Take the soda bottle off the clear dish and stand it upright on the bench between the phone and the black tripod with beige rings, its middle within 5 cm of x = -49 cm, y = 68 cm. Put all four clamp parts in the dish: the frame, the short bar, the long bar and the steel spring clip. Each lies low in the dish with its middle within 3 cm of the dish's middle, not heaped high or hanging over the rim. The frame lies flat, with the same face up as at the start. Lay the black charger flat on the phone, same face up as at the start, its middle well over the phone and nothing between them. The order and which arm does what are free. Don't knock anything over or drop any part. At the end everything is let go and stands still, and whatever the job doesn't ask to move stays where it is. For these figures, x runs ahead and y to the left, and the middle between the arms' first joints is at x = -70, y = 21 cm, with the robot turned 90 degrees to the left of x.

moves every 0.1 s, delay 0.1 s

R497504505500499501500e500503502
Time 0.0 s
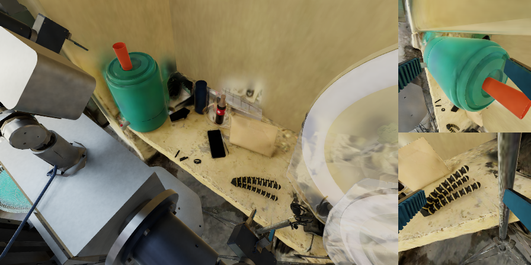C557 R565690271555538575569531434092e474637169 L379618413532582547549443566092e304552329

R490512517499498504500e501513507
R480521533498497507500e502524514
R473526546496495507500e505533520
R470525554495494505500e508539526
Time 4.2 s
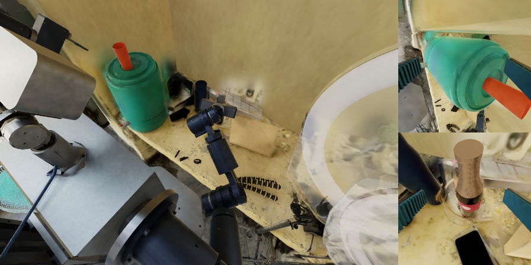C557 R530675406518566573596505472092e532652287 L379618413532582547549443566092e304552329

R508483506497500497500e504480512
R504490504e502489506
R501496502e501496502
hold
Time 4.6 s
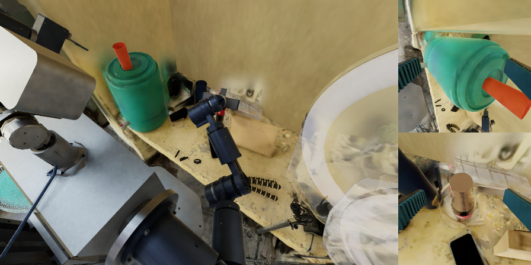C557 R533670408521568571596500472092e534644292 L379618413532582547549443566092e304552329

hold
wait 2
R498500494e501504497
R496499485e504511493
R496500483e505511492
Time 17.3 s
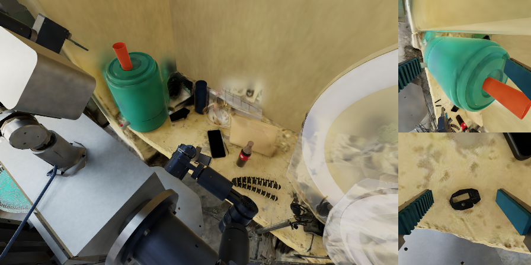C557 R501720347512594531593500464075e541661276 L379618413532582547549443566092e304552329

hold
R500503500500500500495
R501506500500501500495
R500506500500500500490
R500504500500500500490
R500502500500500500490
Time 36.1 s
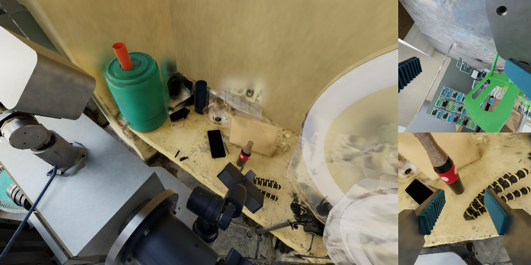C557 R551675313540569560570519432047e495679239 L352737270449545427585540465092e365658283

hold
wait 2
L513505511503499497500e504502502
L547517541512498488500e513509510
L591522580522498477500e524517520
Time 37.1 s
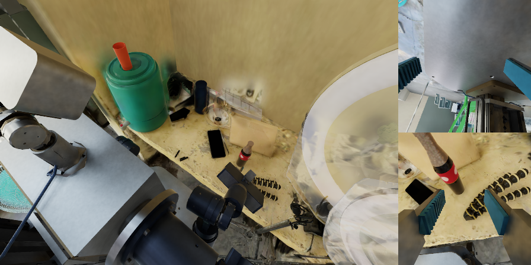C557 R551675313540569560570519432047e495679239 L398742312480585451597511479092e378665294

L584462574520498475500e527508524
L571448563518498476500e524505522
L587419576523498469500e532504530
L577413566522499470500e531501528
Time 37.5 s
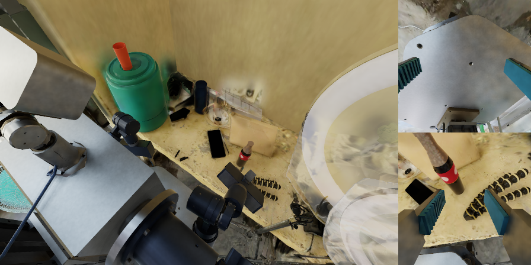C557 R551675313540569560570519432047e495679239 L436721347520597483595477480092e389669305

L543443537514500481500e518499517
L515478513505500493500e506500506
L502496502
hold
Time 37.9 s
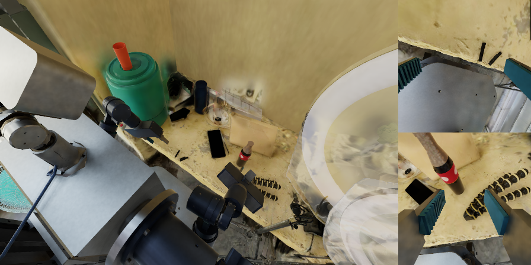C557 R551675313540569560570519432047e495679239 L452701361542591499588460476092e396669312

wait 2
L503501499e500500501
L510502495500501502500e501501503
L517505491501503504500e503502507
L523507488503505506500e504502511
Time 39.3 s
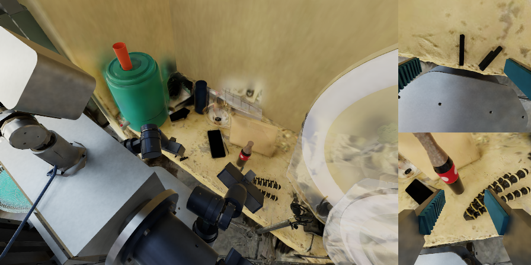C557 R551675313540569560570519432047e495679239 L471713353516597521591494459092e401671325

L503505505507500502500e502500507
L501502502e501500503
hold
hold
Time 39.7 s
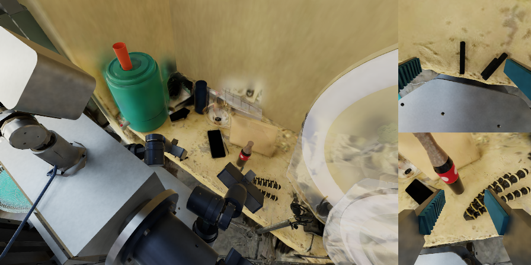C557 R551675313540569560570519432047e495679239 L472715354513595529591500458092e402671328

hold
hold
L500502500500500500460
L500504501500500500460
L500504501500500500460
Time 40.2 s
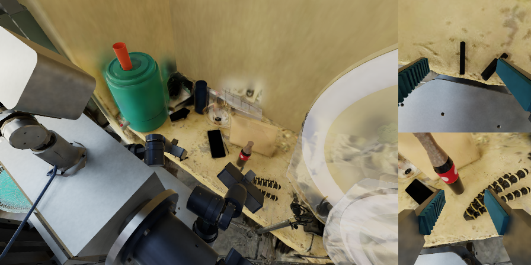C557 R551675313540569560570519432047e495679239 L472715354513595529591500458065e401671328

L500503500500500500465
L500503500500500500479
L499503500500500500493
L499503500
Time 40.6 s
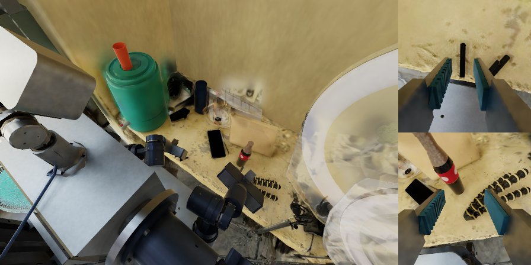C557 R551675313540569560570519432047e495679239 L472716355513595530591500458024e401672328

L500503500
L500503500e499499494
L500502500e499499494
L500502500
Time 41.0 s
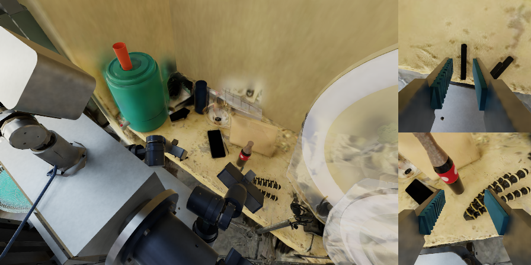C557 R551675313540569560570519432047e495679239 L472718355513594530591500458022e400672328

hold
L500502500
L500503500
L500503500
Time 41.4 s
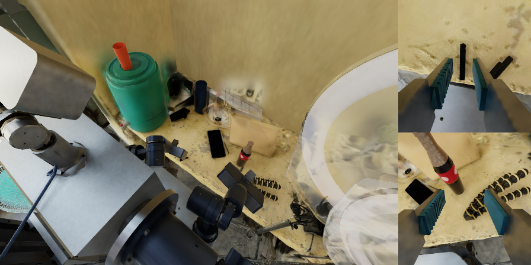C557 R551675313540569560570519432047e495679239 L473718355514594530591500458022e400672327

L500502500
L499502500
L499503500
hold
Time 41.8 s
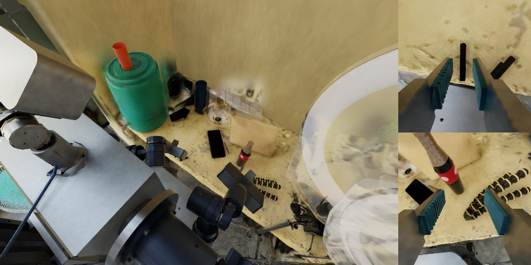C557 R551675313540569560570519432047e495679239 L473719355514594530591500458022e400672327

hold
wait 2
L499504498
L498509496
L498506498
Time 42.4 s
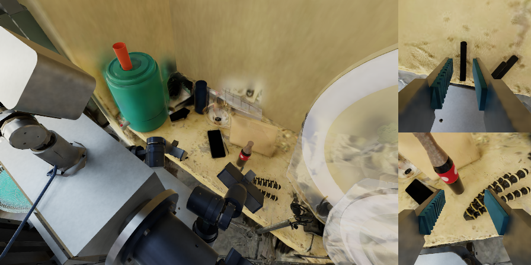C557 R551675313540569560570519432047e495679239 L472721355514594530591500459022e399672327

L499503500
L500503500
L500502500500500500495
L500501500500500500495
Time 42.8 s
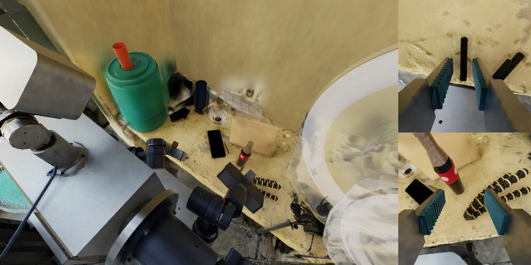C557 R551675313540569560570519432047e495679239 L472722355514594530591500458021e398673327

L500500500500500500490
L500500500500500500491
L500501500500500500494
L500501500500500500495
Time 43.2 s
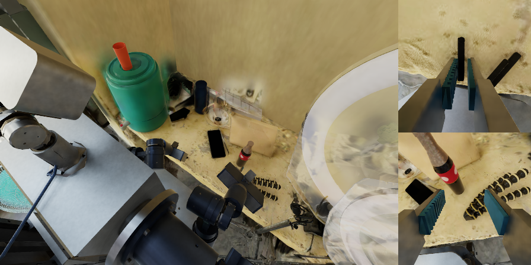C557 R551675313540569560570519432047e495679239 L473722354515594530591499458009e398673327

L499500500500500501495
L499500500500500501495
L499500500500500500495
L499501500500500500495
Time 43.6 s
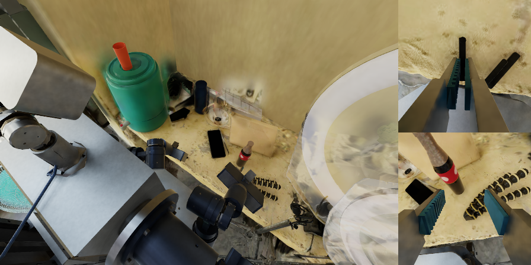C557 R551675313540569560570519432047e495679239 L473722354514594530591499458006e398673327

L499496500500500500505
L500490500
L500488500
L500488500
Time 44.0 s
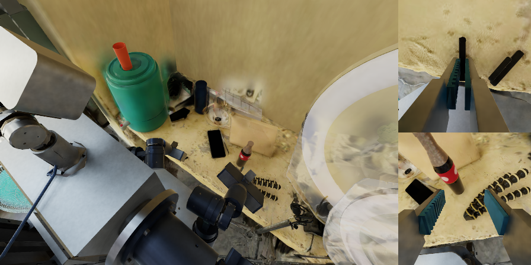C557 R551675313540569560570519432047e495679239 L471721354513595530591500459006e399673327

L500488500
L501488500
L501488500
L500487500
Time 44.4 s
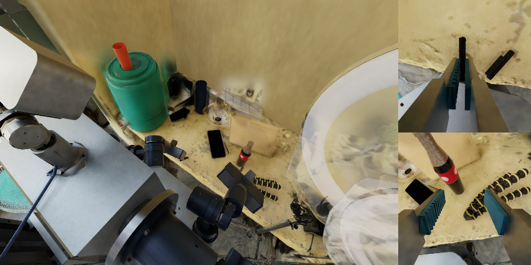C557 R551675313540569560570519432047e495679239 L471716354513595529591501459006e400672326

L500492500
L501498500
hold
hold
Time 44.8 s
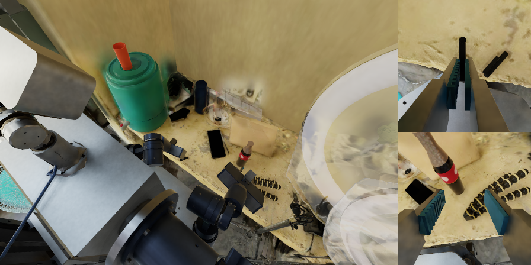C557 R551675313540569560570519432047e495679239 L471714354513595529591500459006e401671326

hold
L503500503501501500500e502500502
L512502512503502499500e505499506
L523504523505502497500e508498510
L533505534507503496500e512496515
L541506543509505495500e515494520
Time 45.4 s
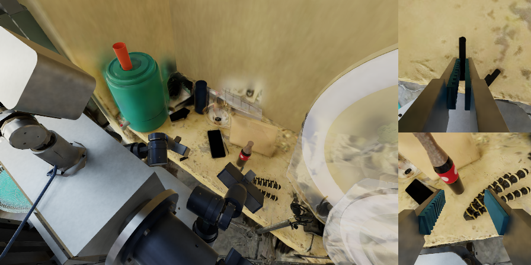C557 R551675313540569560570519432047e495679239 L478715361517593534590500456006e404670329

L546505550511506494500e516493523
L548503554511506494500e518490525
L549500556511507494500e520487526
L548497557510508494500e520485526
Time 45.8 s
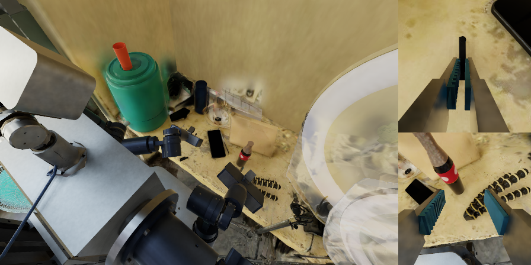C557 R551675313540569560570519432047e495679239 L498717382527585545585500448006e411667339

L545495555509507494500e519484525
L541493550508507494500e518483524
L536492544507507494500e515484522
L530491538506506495500e513484519
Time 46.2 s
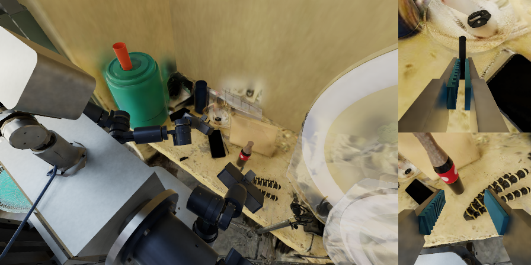C557 R551675313540569560570519432047e495679239 L516716404540576552579501439006e418660349

L524491530504505496500e511486515
L517492521503504497500e508489511
L509495513502502498500e504494506
L504498505e501498502
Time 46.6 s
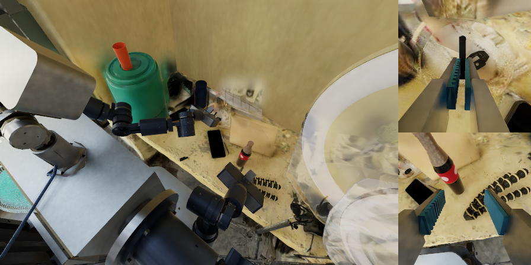C557 R551675313540569560570519432047e495679239 L524713415547570553575500434006e422655355

hold
hold
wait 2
L503503503
L505506505
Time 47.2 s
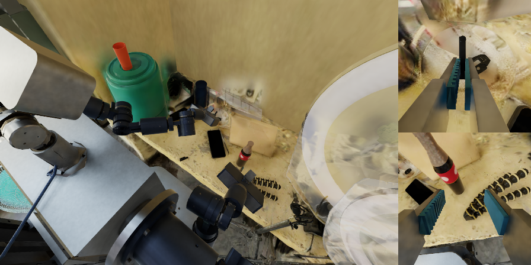C557 R551675313540569560570519432047e495679239 L525713416547570553575500433006e423654356

L507505506
L507506506
L505507504
L503508503
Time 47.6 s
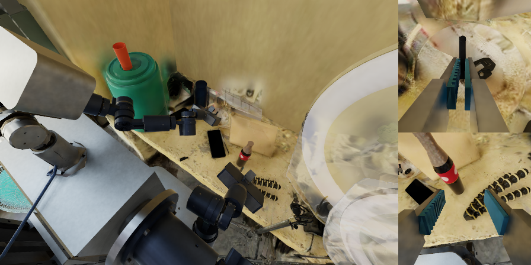C557 R551675313540569560570519432047e495679239 L527716419547570554575501434006e426649358

L502505501500500500514
L501501500500500500507
hold
hold
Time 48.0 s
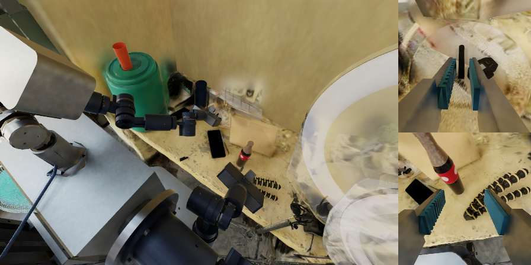C557 R551675313540569560570519432047e495679239 L528718420547570554575501433014e427647358

hold
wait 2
L499495498
L497490497
L496489496500500500525
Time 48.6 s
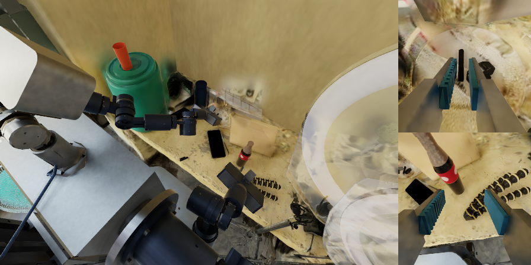C557 R551675313540569560570519432047e495679239 L528715419548569554575500433014e426648358

L495490496500500500525
L496490496500500500509
L496490496
L496489496
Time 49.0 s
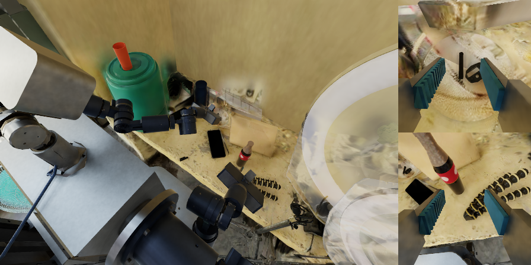C557 R551675313540569560570519432047e495679239 L527710418548569554575501433039e424652356

L496490496
L497495497
hold
hold
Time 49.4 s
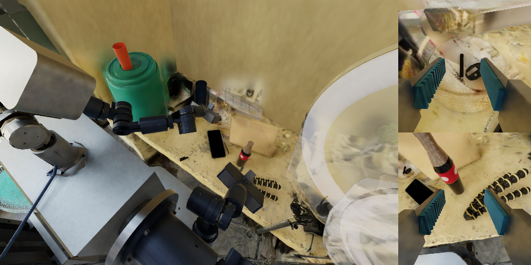C557 R551675313540569560570519432047e495679239 L526707416548569554575500433039e423654355

hold
hold
L498501496500501501500e499501498
L492505484499502504500e496506492
L484511468498503507500e491512484
